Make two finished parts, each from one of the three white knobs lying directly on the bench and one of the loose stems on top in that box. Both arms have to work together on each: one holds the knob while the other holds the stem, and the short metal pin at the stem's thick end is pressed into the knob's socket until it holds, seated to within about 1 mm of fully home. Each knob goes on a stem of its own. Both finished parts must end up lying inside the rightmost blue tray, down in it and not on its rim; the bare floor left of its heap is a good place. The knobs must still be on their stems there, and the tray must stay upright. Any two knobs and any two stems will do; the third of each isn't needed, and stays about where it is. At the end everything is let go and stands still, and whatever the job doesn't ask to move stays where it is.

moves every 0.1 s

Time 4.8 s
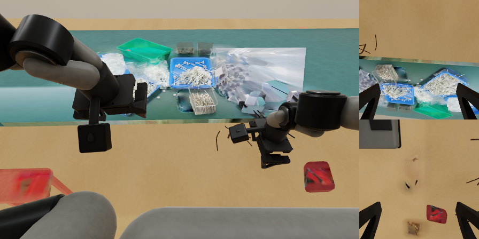C546 R560613326500600505498495600089e617528270 L470570320509595531401511497090e410548247

Le500500500 B500500503
L500500501500499499500e500500501
L499500504499498498500e500500501
L497500506499497497500e499500502
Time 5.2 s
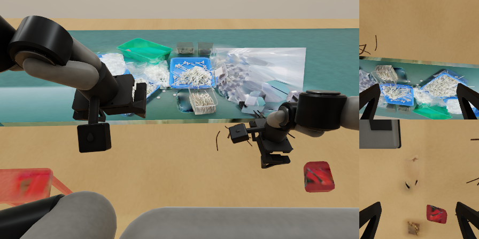C546 R560613326500600505498495600089e617528270 L470571321510595530401512496090e410548247

L497498509499496496500e499500502
L496496512500495495500e499500503
L494495515500493494500e499501503
L493495517499492493500e499501504
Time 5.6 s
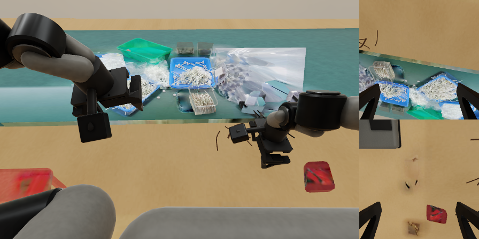C546 R560613326500600505498495600089e617528270 L468571325515595528403519487090e409548248

L493495518499492493500e499501504
L493494520500491492500e499501504
L493494521500490491500e499502504
L493495521499490490500e499502505
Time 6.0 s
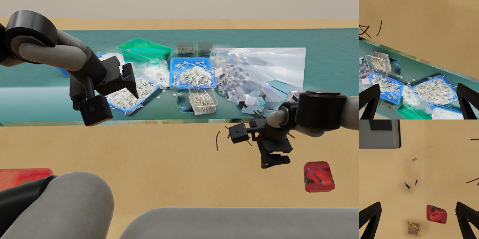C546 R560613326500600505498495600089e617528271 L465570332523593527408530474090e409549250

L493496522498490490500e499502507
L494496523498490490500e499502508
L495496524499490490500e500501508
L496497524499490489500e500501509
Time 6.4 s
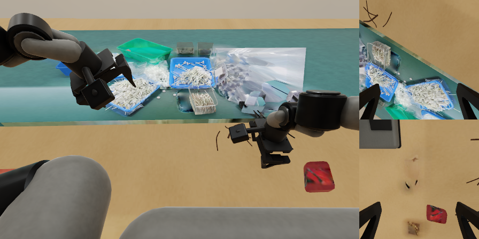C546 R560613326500600505498495600089e617528271 L462571341534591526419542460090e409550253

L498500523497491489500e501502510
L500502523497491490500e501501512
L503501523498491491500e502500512
L505503523497492491500e502500513
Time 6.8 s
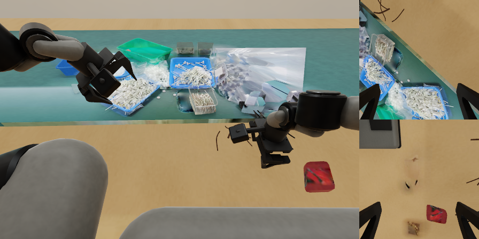C546 R560613326500600505498495600089e617528271 L463575349544587524431549447090e409551257

L508508521495493491500e503500514
L512507520496493492500e504498514
L515507518496494494500e504497514
L517511516496495495500e505497515
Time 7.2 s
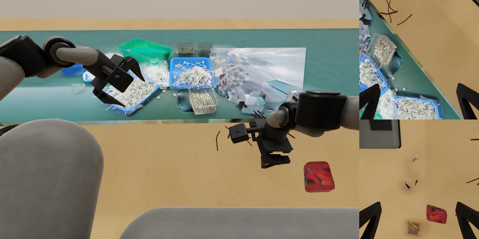C546 R560613326500600505498495600089e617528271 L468581355551584520442550436090e411550263

L520513514496495496500e506496515
L522514511495496497500e506494516
L524515508495497499500e507493516
L524517506496498500500e508492516
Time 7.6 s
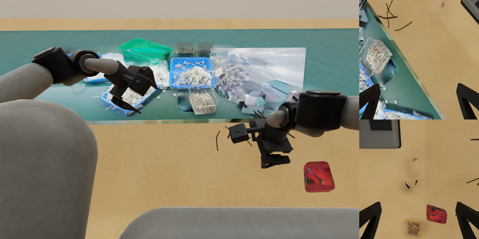C546 R560613326500600505498495600089e617528271 L477591357553584513447545428090e414549269

L525518503496499501500e508491515
L523520500496499503500e509490515
L522520497497500505500e509489514
L519521494498500506500e509488513
